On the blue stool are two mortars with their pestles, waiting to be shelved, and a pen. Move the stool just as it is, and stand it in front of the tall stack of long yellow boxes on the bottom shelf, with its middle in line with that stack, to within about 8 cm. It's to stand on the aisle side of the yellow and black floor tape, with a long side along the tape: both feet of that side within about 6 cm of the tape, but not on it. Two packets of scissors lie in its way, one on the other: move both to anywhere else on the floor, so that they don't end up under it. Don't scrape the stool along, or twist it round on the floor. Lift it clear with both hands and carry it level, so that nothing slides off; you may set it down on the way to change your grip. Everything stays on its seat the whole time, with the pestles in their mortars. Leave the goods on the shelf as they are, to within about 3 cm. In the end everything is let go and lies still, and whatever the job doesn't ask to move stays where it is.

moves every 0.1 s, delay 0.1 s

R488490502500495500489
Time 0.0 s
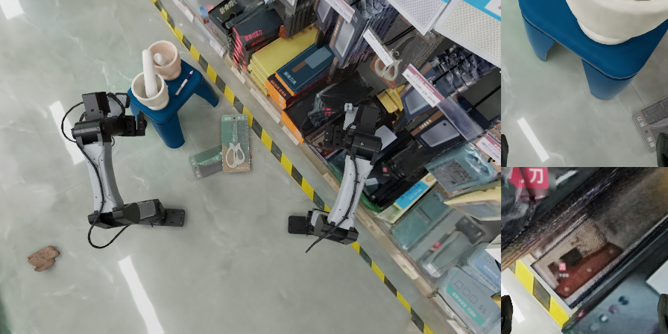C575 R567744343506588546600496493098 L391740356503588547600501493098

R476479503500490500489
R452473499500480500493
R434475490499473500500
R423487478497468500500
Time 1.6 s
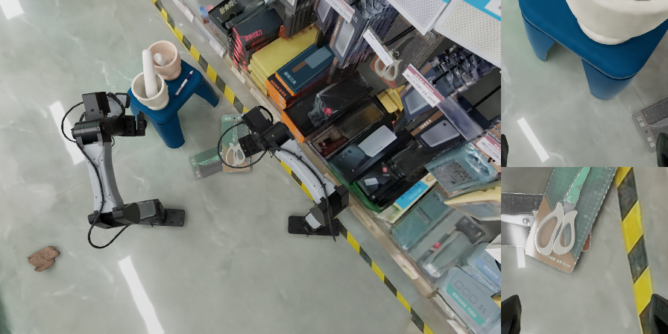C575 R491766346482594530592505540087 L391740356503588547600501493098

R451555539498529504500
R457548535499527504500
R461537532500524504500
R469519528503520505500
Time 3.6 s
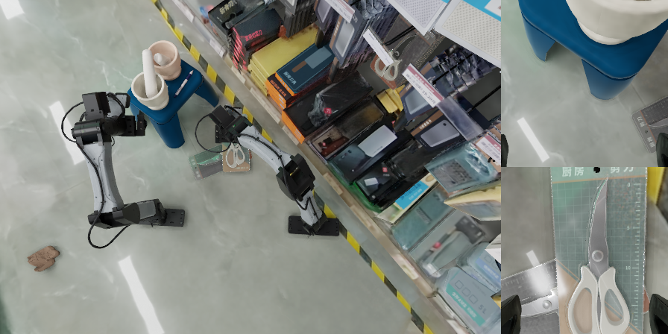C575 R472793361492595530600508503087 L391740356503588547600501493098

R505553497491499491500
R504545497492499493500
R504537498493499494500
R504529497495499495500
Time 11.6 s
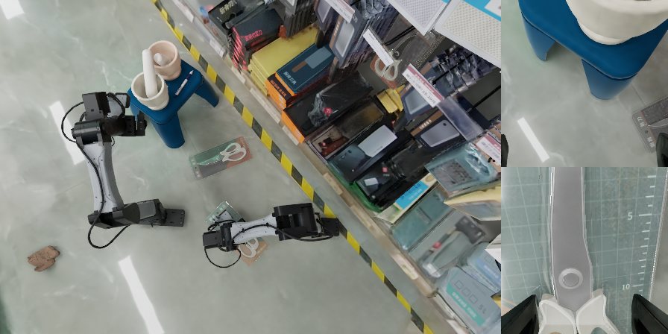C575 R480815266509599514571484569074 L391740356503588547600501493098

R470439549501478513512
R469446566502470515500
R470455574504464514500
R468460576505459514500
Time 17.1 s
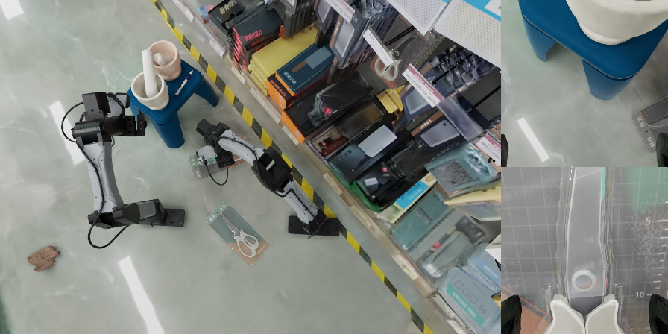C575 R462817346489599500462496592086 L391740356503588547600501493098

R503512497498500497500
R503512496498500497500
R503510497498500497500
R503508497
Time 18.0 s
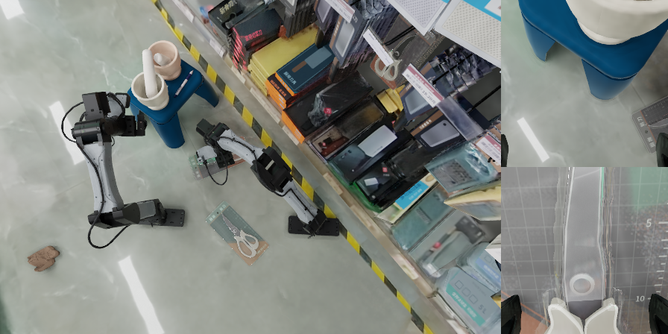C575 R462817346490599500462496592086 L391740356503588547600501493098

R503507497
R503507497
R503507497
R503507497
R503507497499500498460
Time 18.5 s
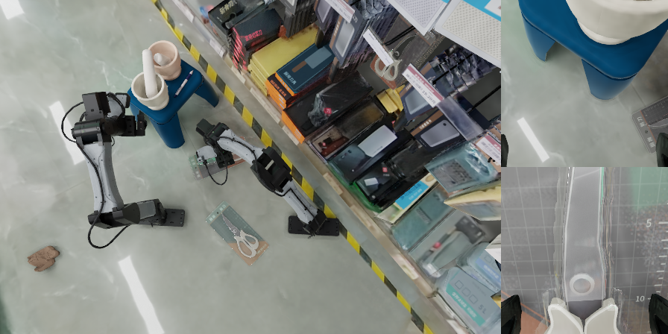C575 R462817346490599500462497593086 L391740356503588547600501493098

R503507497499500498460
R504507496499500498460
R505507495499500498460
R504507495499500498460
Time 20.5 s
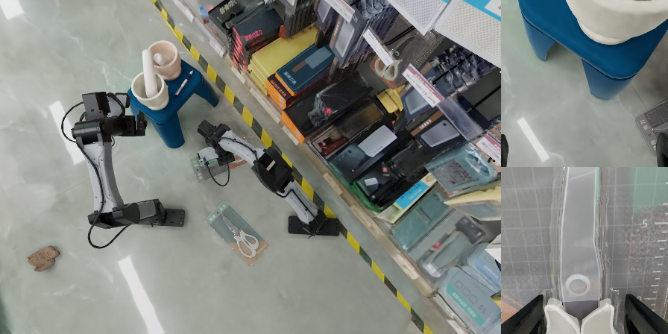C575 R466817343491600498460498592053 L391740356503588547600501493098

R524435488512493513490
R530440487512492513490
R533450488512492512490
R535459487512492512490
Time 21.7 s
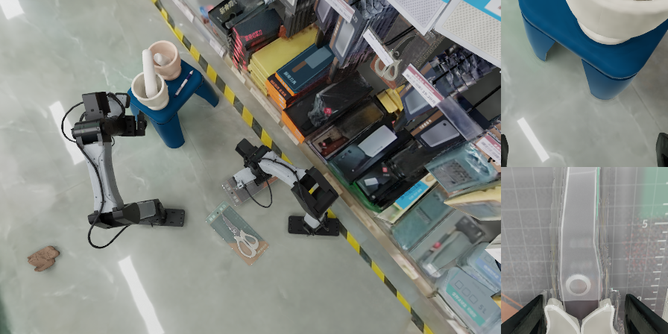C575 R499813324490599499444495582053 L391740356503588547600501493098

R492504509502498503490
R492498509502499504490
R491495509502499504490
R492495509503499504490
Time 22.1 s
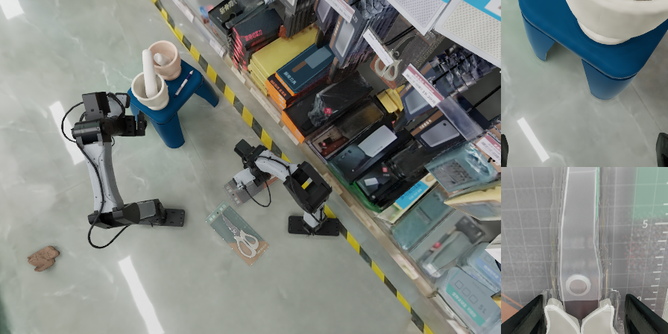C575 R499817324492600496442499582053 L391740356503588547600501493098

R492496509502499503490
R493497508502499503490
R494497507502499503490
R495497506502500503490
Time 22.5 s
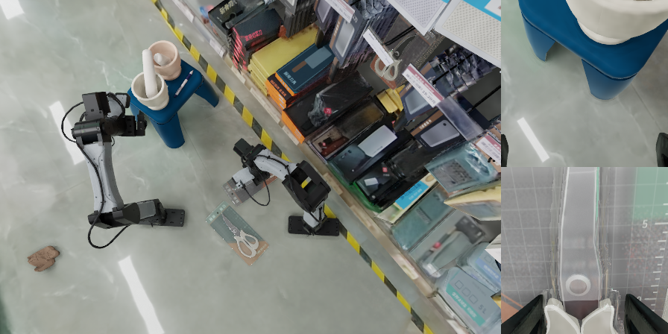C575 R498817325492600496442498582053 L391740356503588547600501493098

R496497505502500503490
R496497505502500503490
R496497505502500503490
R496497505502500503490
R496497505502500503490
R496497505502500503490
R496497505502500503490
R496497505502500503490
R496498505502500503490
R496497505502500503490
R496497505502500503490
R496497505502500503490
R496496505502500503514 L500502506503498496488
R496494505502500503511 L500504511506497492488
R496488505502500503510 L501505518511495486493
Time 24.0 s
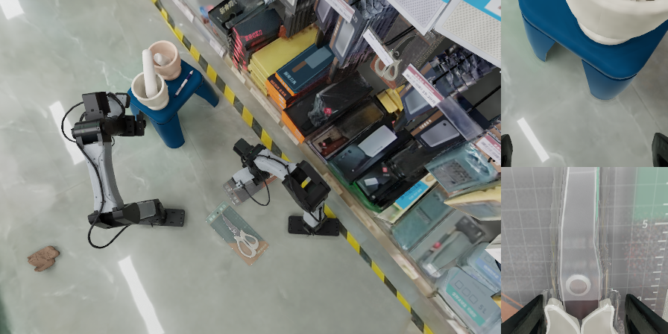C575 R498817324493600495442500582064 L391741357504588547600499493087

R495482506503500503500 L502502523515493480500
R495474507503500503500 L503496526521492475500
R495467507503500503500 L505492528524492472500
R484460519510500507523 L505490528526493469500
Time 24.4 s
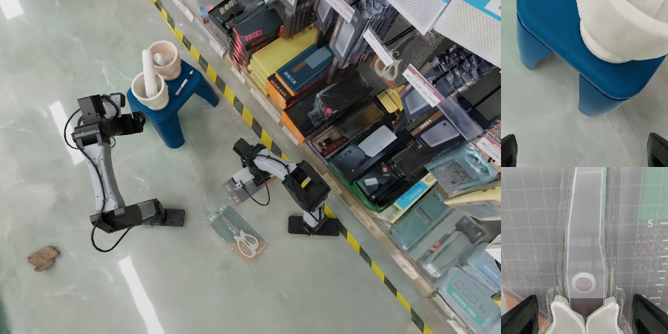C575 R498815325493600495442500582064 L388746361515581557598480503086

R475455530517499510523 L505487529528495467500
R464451542527500513512 L504486527528497466500
R456446553535501515500 L504484524528499466500
R447440559541502518500 L504484520526501466500
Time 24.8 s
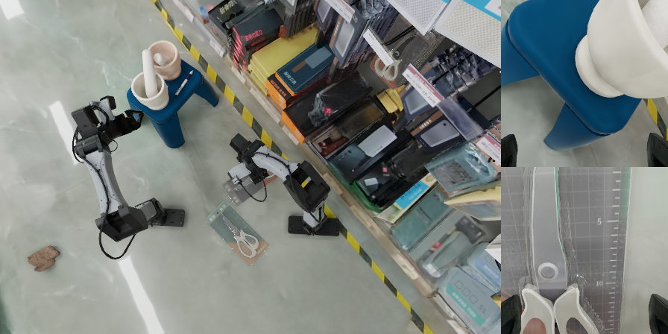C575 R492811332488599506441488580086 L386751366531561573586449507086

R441433565545505521500 L503484516524502466500
R439426567547508525500 L502486512521504467500
R439421567548510527500 L502489509518506468500
R439418564547512530500 L501492507514507470500
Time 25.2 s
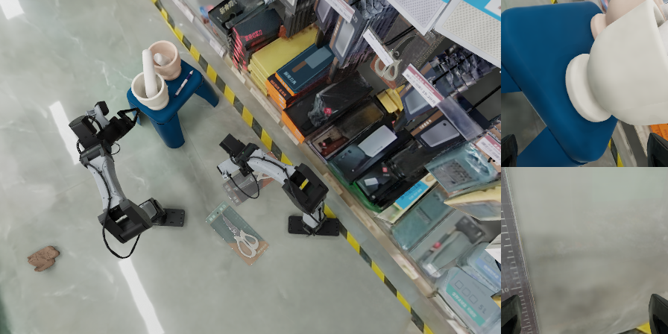C575 R478805345478590537445457571086 L384755369544537582563422501086

R440415562546513532500 L500499506511508470500
R442416557543513533500 L498506505506508472500
R444420553540513534500 L498509503504509474500
R446424548537511534500 L497507502503508477500
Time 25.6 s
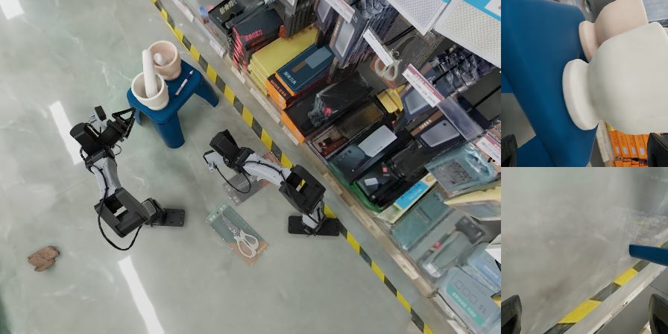C575 R464796359466568565460427555086 L382761371554519582537407497086

R447421545536509536500 L498509501502508480500
R448419541535505537500 L498511501502507483500
R450417538534502536500 L497511502502506485500
R451418532533497533500 L496512502502504488500
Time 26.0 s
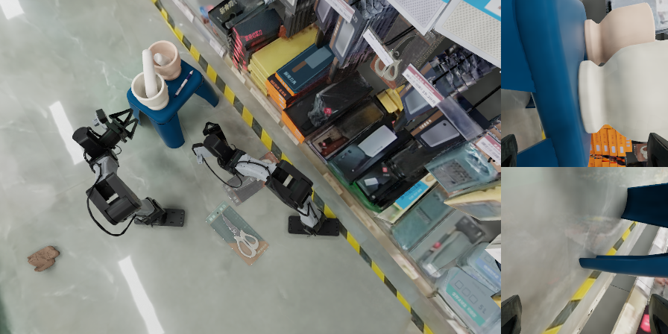C575 R451795369457545579477410538086 L380768373560509580516401499086

R453420528532494531500 L496511502502502491500
R456423523531489527500 L497510502503500493500
R458426519530486524500 L497511502503499494500
R463431514527484519500 L499512502502499495500
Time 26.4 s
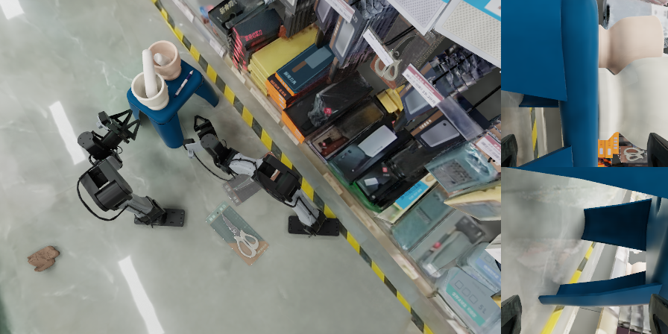C575 R438793376445524580487403520086 L379774375560503580505400500086

R469434513526484517500 L500511502501498496500
R480434510521489515500 L501505501
R487435506517493515500 L500502501
R492435503514496514500
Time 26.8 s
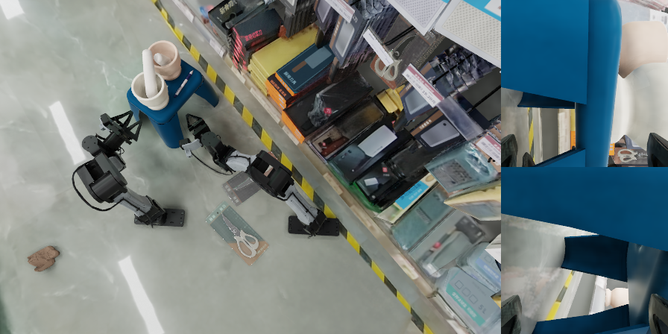C575 R432793378435515575487401508086 L378776375560501580502400499086

R493436504513498515500 L499503501
R495438505512499514500 L499504501
R496438505512500514500 L499505501
R497444504511500513500 L499505500
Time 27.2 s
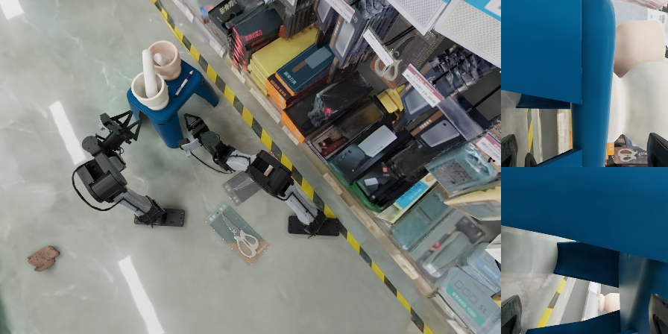C575 R430788379433509574491401504086 L378776375560500580502400499086

R500455503508500511500 L499503500
R502464502506500508500
R502471501504501506500
R502478500503501504500
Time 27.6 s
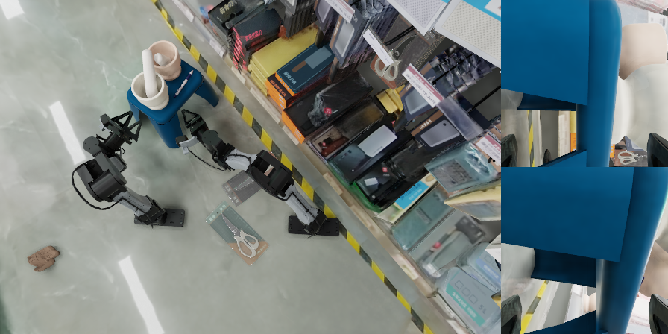C575 R429781380433501574498400499086 L378777375559500581502400499086

R501486499
R500496499
R500504500
R500506500
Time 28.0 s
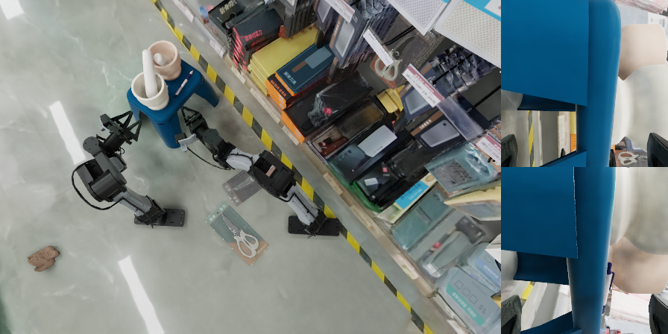C575 R429776380433496574501400496086 L378777375559500581502400499086

R500506500
R499506499
R499506499
R499505499
R500505500
R500505500
R500505500
R498508504 L505501502
R496511509 L509502505501501501500
R493513512 L513502508
R492521515 L513501509501501503500
R492532516496499496500 L510500510
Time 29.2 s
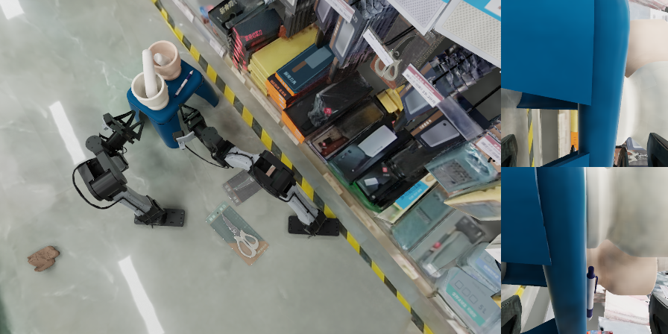C575 R427770381433491574505400493086 L382777376560501580502400499086

R492538517495499494500 L508500511
R492536516495499494500 L506500513
R490531515496499495500 L506499514
R489530514496499496500 L505499515
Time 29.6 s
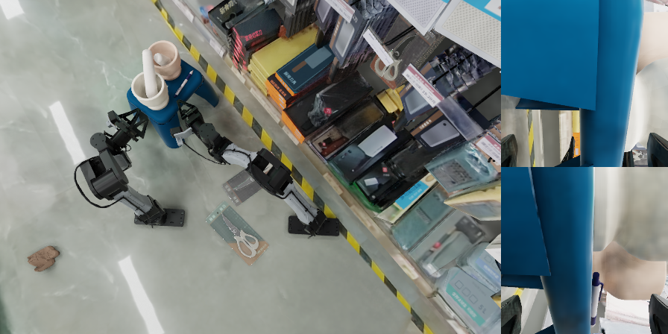C575 R425772386434492575504400494086 L385778379561501579503400499086

R489532514496498495500 L504499516
R491534513496498495500 L502498516
R493534511495498495500 L500496516
R495534508495498495500 L498496513
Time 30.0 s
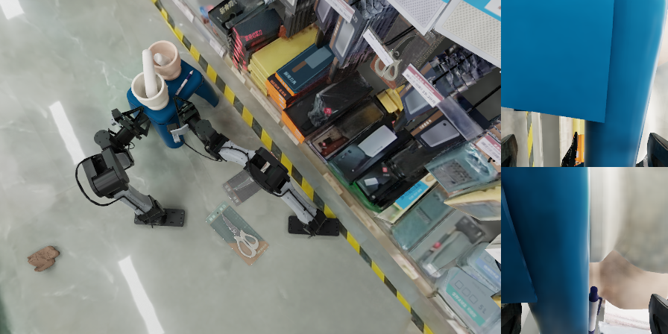C575 R422772389434492575505400493086 L388778381560501580503400500086

R496533506496498495500 L498496510
R497532504496498495500 L497497508
R498532504496498495500 L498497507
R498532504496499495500 L498497507
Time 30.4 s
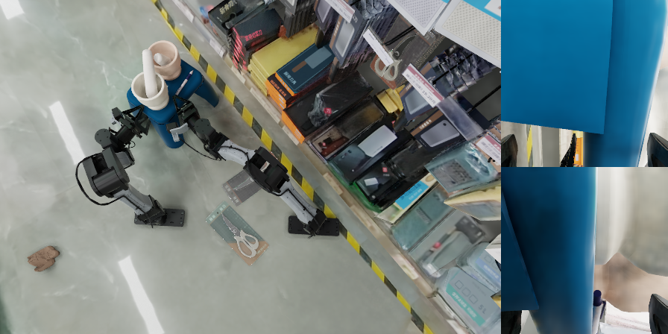C575 R422772389434493575504400494086 L388778382560501580503400500086

R498531504496499496500 L498497507
R499528503496499496500 L498497506
R500519502497499497500 L499498504
R500506501 L499500501
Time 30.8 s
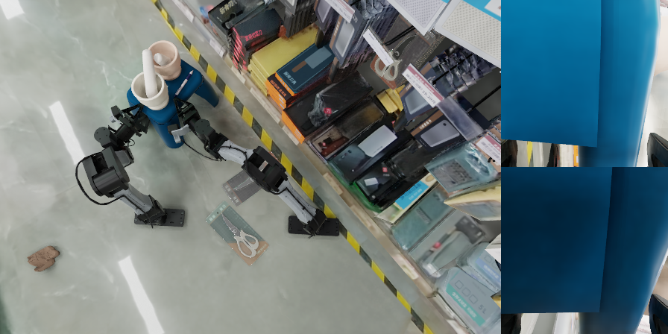C575 R422780390433498574499400497086 L387777384560501580504400499086

L500500500
R499498499
R500498499
R500498499
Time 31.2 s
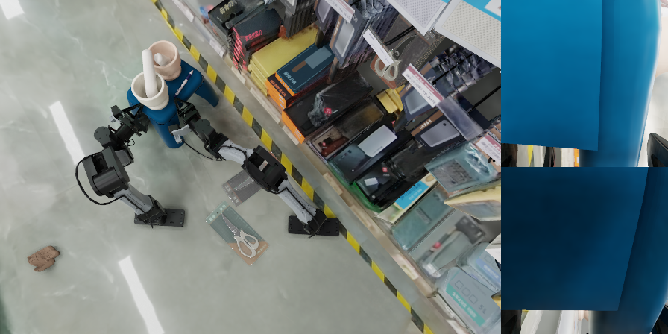C575 R422780390433499574499400498086 L387778384560502580504400499086

R500498499
R500498499
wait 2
R500498499
hold
R500492499501500502500 L500495500
R500485499 L500491500
R500481499501500502475 L500488500501500500475
R500477499502500503475 L500486499501500500475
R500478499502500502460 L501485499502500500460
R501485499500500501460 L501490498501500500460
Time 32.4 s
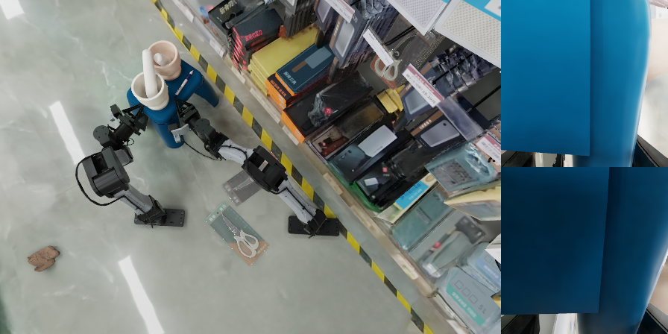C575 R421777391433495574503400495049 L387775384560501580505400498049

R501491498499500499460 L501495498499500499460
R501499498498500498466 L501502497497500498465
R501499498498500498466 L501502497497500498465
R501498499498500498466 L501502497497500498465
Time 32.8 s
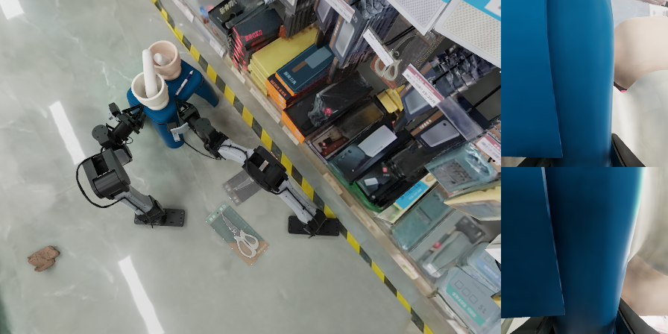C575 R421775391433493574504400494035 L387774385560500580506400496035

R501496498 L501500497497500498490
R501494499 L501497498497500498490
R501490499 L501493498
R501485499 L501488498
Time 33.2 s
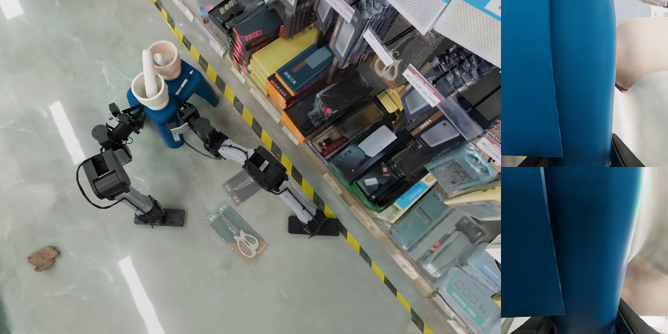C575 R421775391433495574502400495035 L387774384560501580505400498035

R501479499 L501483498
R500473499 L500477499
R500468498 L500471500
R499463499 L499466501
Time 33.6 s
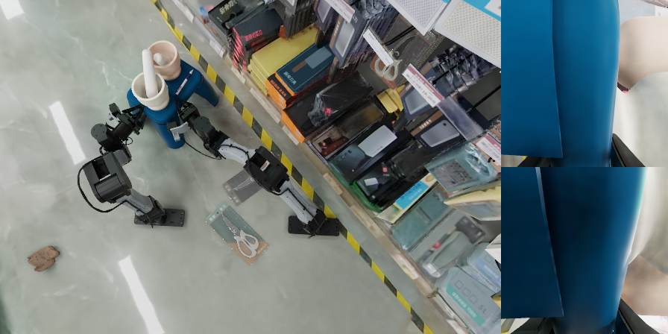C575 R422774390433498574500400498035 L387773384560504580504400501035

R499460499 L499463501504500500490
R500457499503500502490 L499460501505500500490
R500457498504500503490 L500459501506500500490
R500456498505500503490 L500458501507500501490
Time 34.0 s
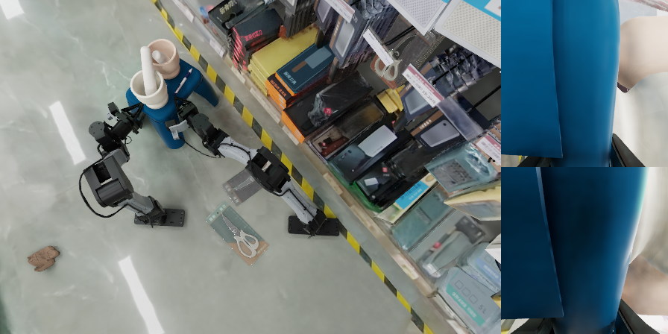C575 R422772391433502574499400501035 L387771384559506580503400505035

R500458498506500504490 L500460501507501501490
R501460499506500504490 L500462501508501502490
R501461498507500504490 L500463501509501502490
R501461498507500504490 L500463501509501502490
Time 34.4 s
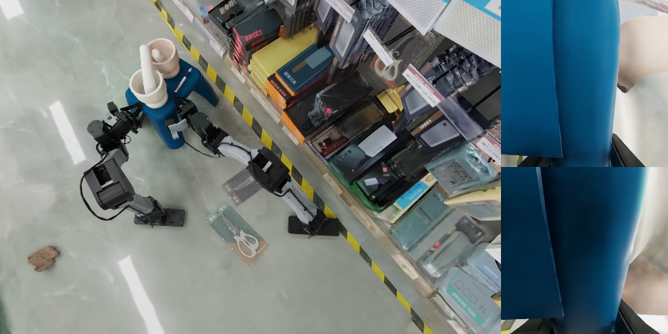C575 R422771391433503574498400502035 L387770384559507580503400506035

R500462498507500504490 L499463501509500502490
R501462498507500504490 L499464501509500502490
R501463498507500504490 L499465502509500502490
R501466499508500505490 L500467502510501502490
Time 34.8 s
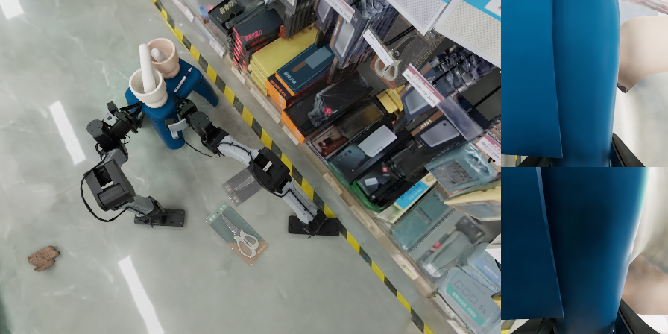C575 R422770390433505574497400504035 L387769383559507580502400508035

R501468500508500505490 L499468503510501503490
R501469500508500505490 L499470503511501503490
R500471500508500505490 L499471502511501504490
R499473499509500505490 L499473501511500505490
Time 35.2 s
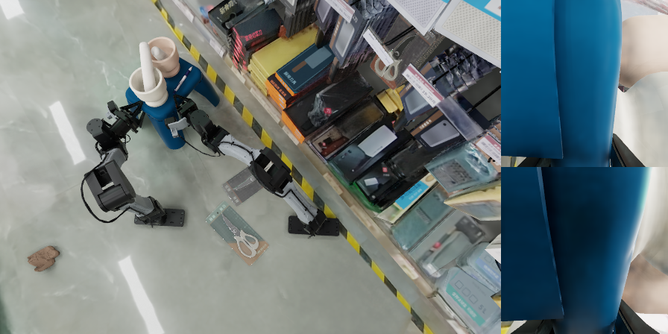C575 R423768391433506574497400505035 L388768384560507580499400509035

R499474499509500505490 L498475501511500505490
R499476498509500505490 L499477501511500505490
R499480499508500504490 L498481501510499505490
R498484499507500503490 L498485501509499505490
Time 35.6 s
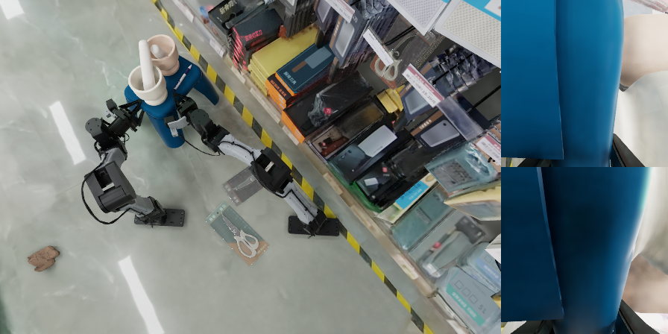C575 R423765391433502575499400502035 L388764384561504579500400506035

R498488498505500503490 L498489501507499504490
R498491498503500502490 L498493501505499504490
R498495498 L498497501504499503490
R498497498 L499500500503499503490
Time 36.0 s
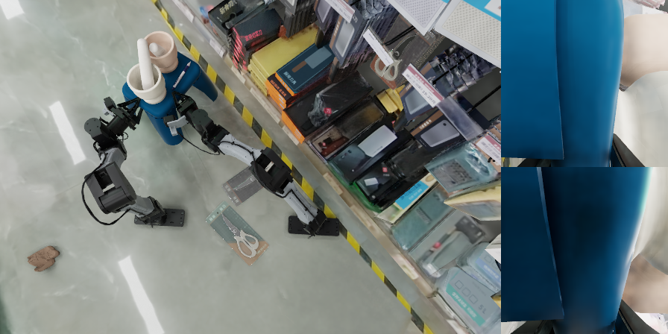C575 R422762391433498575501400497035 L388761384561502579502400501035

R498499498 L499502500502499502490
R498499498 L499502500
R498499498 L499502500
R498500498 L499502500
R498500498 L499502500
R498499498 L499502500
R499499499 L499502500
R499500499
R499499499
R499499499
hold
R498499498500497501490 L498501501502497502490
R497499497500495501490 L497501502502495502490
R497498497500492501490 L497500502502492502490
R498498496500489501490 L497500502501489502490
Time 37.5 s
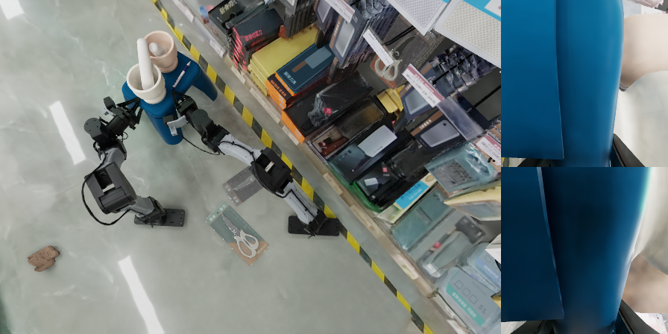C575 R422762391433498575501400497035 L388761384560502580502400501035

R499497497500485501490 L499499502502485502490
R501496497500483501490 L499498502502482502490
R504496498500482501490 L500497502501481502490
R506495497500482501490 L501497501501481502490
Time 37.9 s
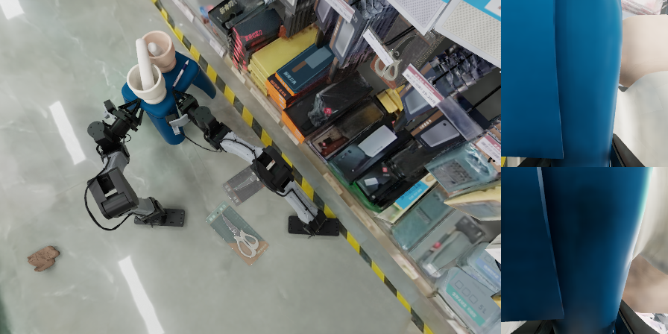C575 R423762393427498568501400498035 L389761382552502586503400501035

R507495496500482501490 L502497500501482501490
R508494495500482501490 L503497499501482501490
R509494495500483500490 L503497498501483501490
R510493494500483501490 L503496497502484501490
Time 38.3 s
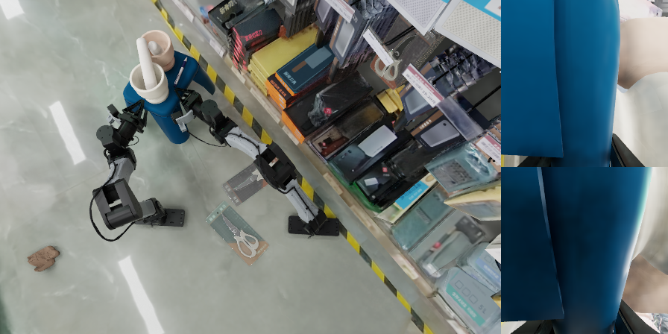C575 R425762395420498560502400499035 L393761381540504592503400503035

R510492494501484501490 L503496497502485501490
R510490494502485501490 L503494497503485502490
R510488494503486502490 L503492497504486502490
R510487494504486502490 L502491496505486502490
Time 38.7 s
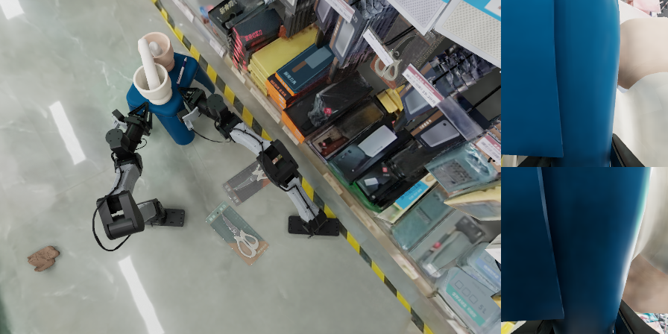C575 R427764396414501551501400503035 L397762378531507595502400506035

R510485494504486502490 L502490496505486503490
R510484494505487503490 L502490496506486503490
R510483495505487503490 L502489497506487504490
R510482495506487503490 L501488497507487504490
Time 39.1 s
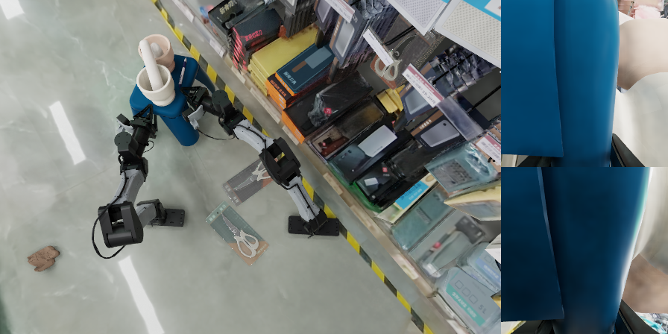C575 R429765396411502545500400505035 L400763376522509597502400508035

R510481496506487504490 L501488496507488504490
R510480496507487504490 L501487496507488504490
R509479496507486504490 L501487495508488505490
R509478496508486505490 L501486495508488505490
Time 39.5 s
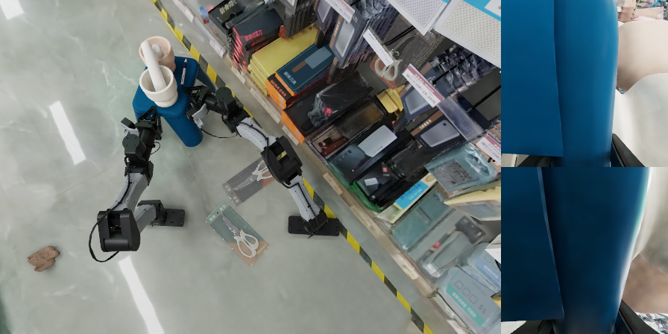C575 R432766396408503539500400507035 L403763374515510598501400510035

R509478497508486505490 L500487495508487506490
R508479497507486505490 L500486495508488506490
R508479497507486505490 L499487496507487506490
R507482497506486505490 L499490495506488506490
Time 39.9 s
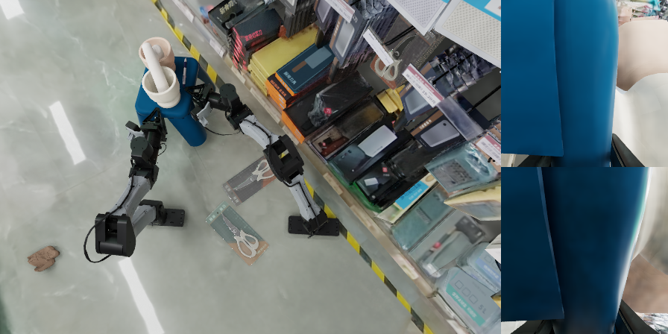C575 R434764396405502532500400505035 L407762372508508599501400508035

R507485497505486505490 L500493495505488506490
R507488497504486505490 L499495495505488506490
R507490497504486505490 L501497494504488506490
R507490497503486505490 L500498494504488506490
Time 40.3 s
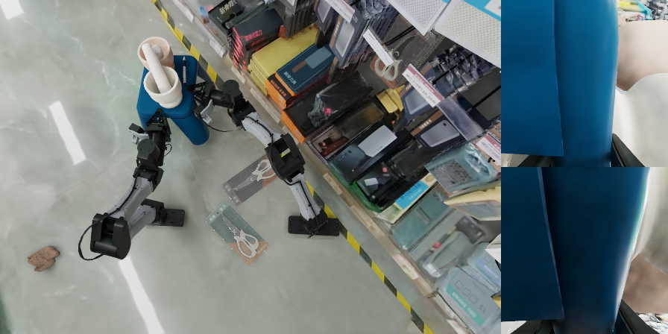C575 R435763396403501526500400504035 L410761371501507600501400507035

R508490497503486504490 L500497493504487506490
R508490497503486504490 L500497494504487506490
R509490497503487504490 L501498494504488506490
R510491497503487504490 L501499494503488506490
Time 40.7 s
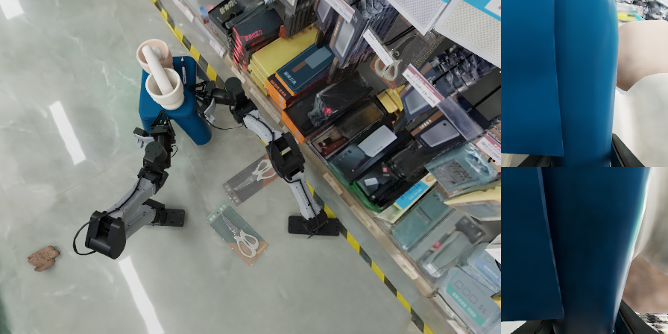C575 R436763395402499518501400503035 L413761368493506600502400506035

R511493498502487504490 L503500495503489505490
R512495499501487503490 L504502496502489505490
R512497500501488503490 L506503497502490505490
R513498500500489503490 L508504497501491505490
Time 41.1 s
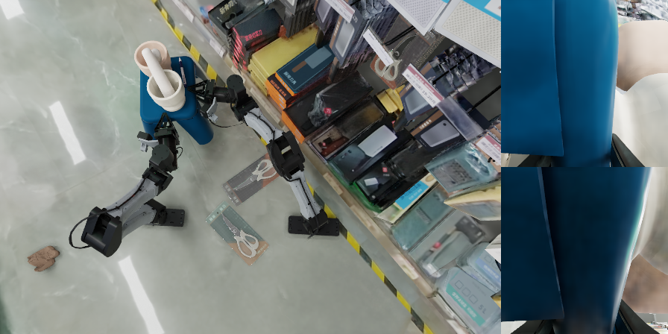C575 R436762395401498510502400501035 L415760366485504599503400504035

R513498501500490503490 L508503498501493504490
R513497502499490503490 L509503499500494504490
R512500503499492503490 L510505500500496505490
R512503504499492502490 L512508501500497504490
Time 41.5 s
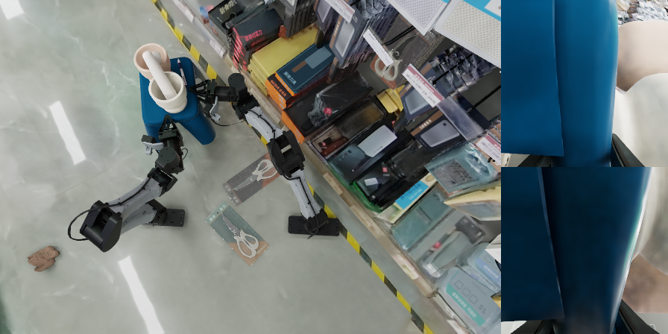C575 R437762394400497505503400500035 L418761364480502598503400503035

R512508504498493502490 L512513502500499504490
R512512505498494502490 L512517503499500504490
R511517505498496502490 L511522502499501504490
R509522504498496502490 L510526501499502504490
